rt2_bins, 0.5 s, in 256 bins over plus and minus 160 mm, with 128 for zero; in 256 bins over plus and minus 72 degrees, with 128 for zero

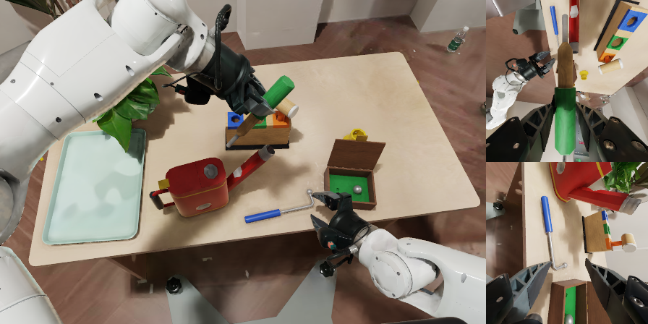R 357 -143 82, 71 37 -60, 67 -8 74, 57. L 467 -16 357, -3 -69 -72, 99 8 -12, 30. Camera 93 63 817, 48 -4 -88, -8 -100 0

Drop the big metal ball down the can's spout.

0 124 83 121 153 164 95 75 128 128 128 128 128 128 255
